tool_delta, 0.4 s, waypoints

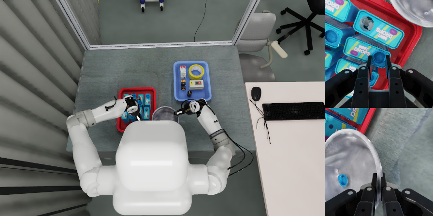R 77 1158 418, -57 82 7, 74 48 48, 8. L -156 1140 399, 11 99 5, 43 0 -90, 25. Camera 1252, -1 93 36, 100 1 0

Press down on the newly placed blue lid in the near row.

R500500500500500500492 L501500507500500500482
